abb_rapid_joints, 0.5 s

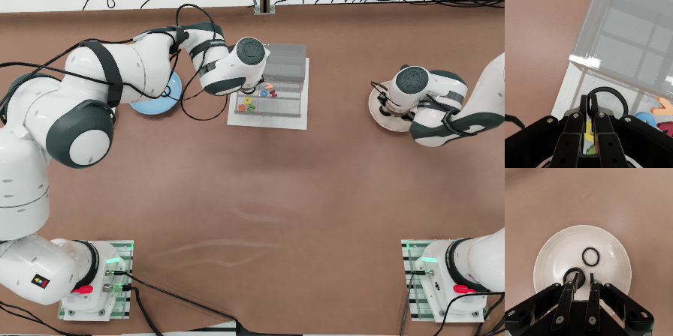R joints 13 19 -2 -138 -60 160 111, 501 -439 25, 28 -26 -92, -68 -73 1, 28. L joints -27 42 -17 -92 41 136 -84, 578 79 70, 32 11 -94, 26 -97 -2, 7. Camera -44 20 1046, 32 3 -95, 0 -100 -3
T_ROB_R: MoveAbsJ [12.6,18.5,-1.7,-138.5,-60.4,160.3,110.6], vmax, fine, tool0;
T_ROB_R: g_MoveTo 27.6;
T_ROB_L: MoveAbsJ [-26.5,42.2,-17.0,-92.3,41.0,136.1,-84.3], vmax, fine, tool0;
T_ROB_L: g_MoveTo 7.5;

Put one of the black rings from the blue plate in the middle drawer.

T_ROB_R: MoveAbsJ [12.8,18.9,-1.8,-137.8,-60.7,160.2,111.1], vmax, fine, tool0;
T_ROB_R: g_MoveTo 27.7;
T_ROB_L: MoveAbsJ [-26.8,43.4,-16.5,-91.5,41.9,137.8,-84.8], vmax, fine, tool0;
T_ROB_L: g_MoveTo 0.0;
